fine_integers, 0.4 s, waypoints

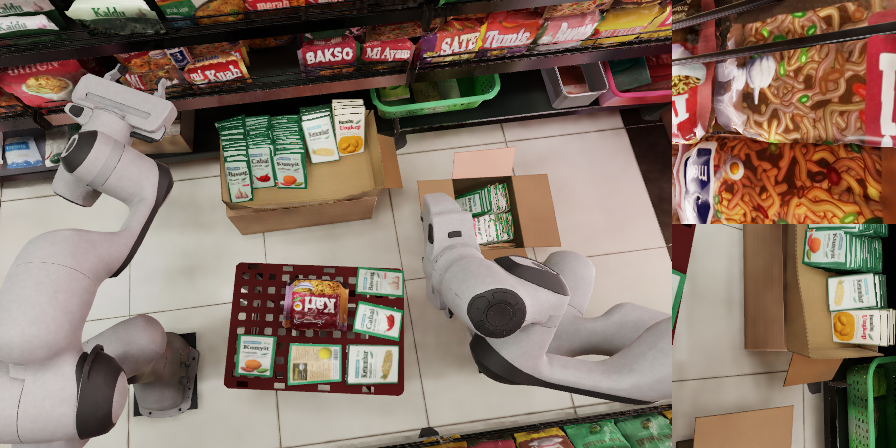R 142 -194 487, 55 5 -83, 83 0 56, 76. L 547 333 504, 89 -46 1, 46 89 -1, 77. Camera -33 -3 1273, 28 -3 -96, -12 -99 0
14227,-19446,48743,18884,19178,6255,7577,54700,33289,50396,3675,15349,-3822,7721

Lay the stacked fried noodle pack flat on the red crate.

13846,-20035,49151,18794,19207,6499,7705,52249,32736,50254,4080,15314,-4100,7800
